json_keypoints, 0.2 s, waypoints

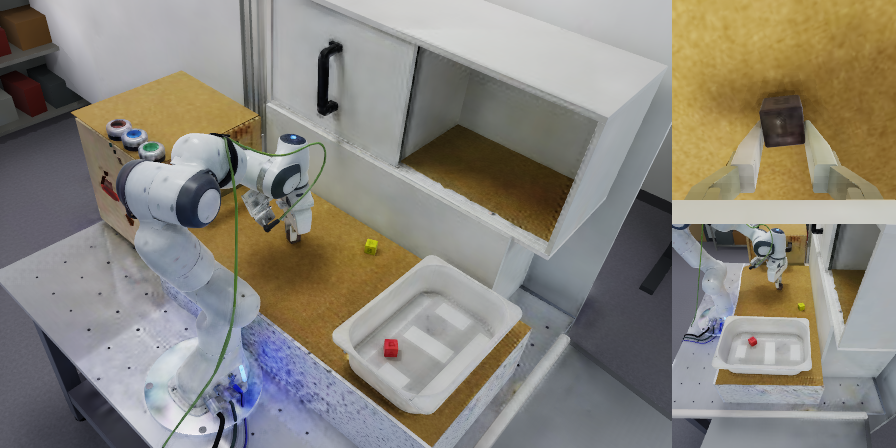R 354 105 34, 0 0 -100, -39 -92 0, 33. Camera -558 -834 1202, 58 49 -65, 68 -73 6
{"arm": {"points": [354.6, 104.8, 154.2, 364.3, 129.3, 34.2, 343.9, 80.4, 34.3]}}

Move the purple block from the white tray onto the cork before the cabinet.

{"arm": {"points": [356.6, 105.1, 150.0, 360.1, 115.1, 30.0, 352.4, 96.6, 29.9]}}
